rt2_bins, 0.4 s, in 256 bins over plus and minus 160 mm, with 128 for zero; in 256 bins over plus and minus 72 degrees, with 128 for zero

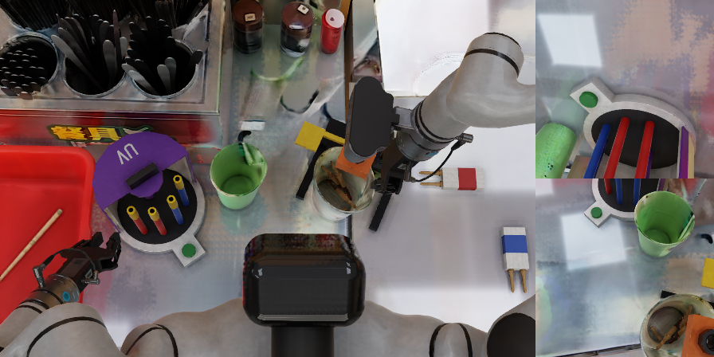R 276 -126 261, 3 18 -98, 98 -17 0, 25. L 211 291 136, 68 -25 -69, 10 96 -25, 24. Camera -62 38 1220, 33 0 -95, -1 -100 0

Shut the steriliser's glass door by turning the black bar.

0 128 128 128 128 128 128 153 143 139 153 134 146 108 139
